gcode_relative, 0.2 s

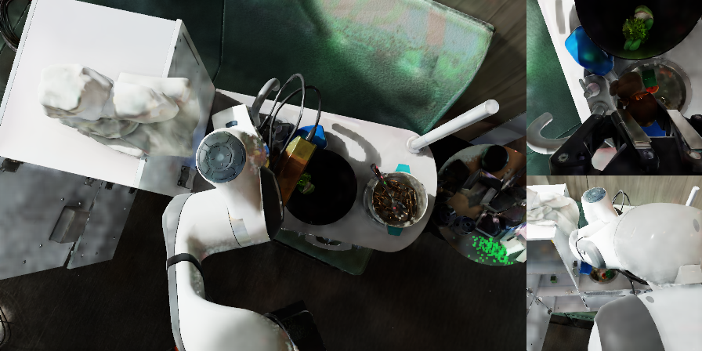R 589 -259 159, 15 -20 -97, -64 72 -25, 43. Camera 406 -201 1051, 16 -6 -99, -33 -95 0

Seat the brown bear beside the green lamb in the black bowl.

G91 G1 X0.3 Y0.3 Z-0.9 A-0.2 B0.0 C0.0 S3.1
